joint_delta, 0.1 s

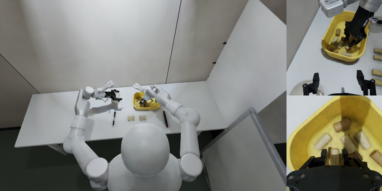R joints 86 11 -98 -50 81 57 14, 595 -12 60, 24 30 -92, 73 -69 -3, 26. L joints -67 40 52 -58 -29 23 -71, 593 169 187, 27 -77 -58, -95 -33 0, 71. Camera -112 7 1248, 55 -3 -84, -6 -100 -1

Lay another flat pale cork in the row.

R494490492517494495510499
